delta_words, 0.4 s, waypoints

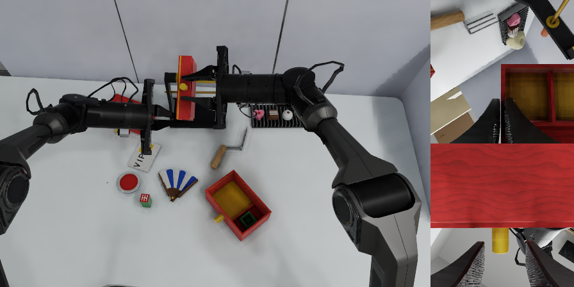R -57 571 459, -95 25 21, -5 53 -85, 35. L -84 665 446, 89 41 21, 5 -54 84, 3. Camera 827, 0 87 50, 100 0 0

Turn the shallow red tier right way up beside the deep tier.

R right 128 down 23 near 106 tipaway 5 ccw 5 tipright 22 open 1 L right 41 up 24 near 14 tipaway 12 cw 10 tipleft 15 close 3
